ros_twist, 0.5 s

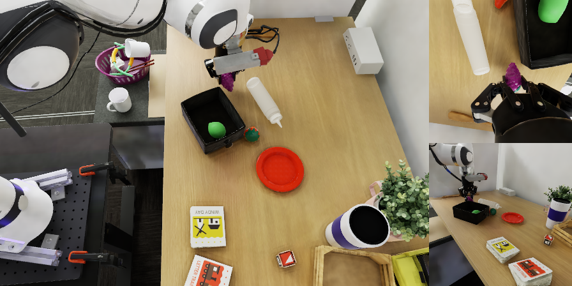R 573 381 50, 1 -1 -100, -98 -17 -1, 45. Camera 474 -201 777, 5 44 -90, 100 -8 2

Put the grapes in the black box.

twist: {linear: {x: 0.000, y: 0.001, z: 0.029}, angular: {x: 0.00, y: -0.01, z: 0.00}}
gripper: {position: 0.004}
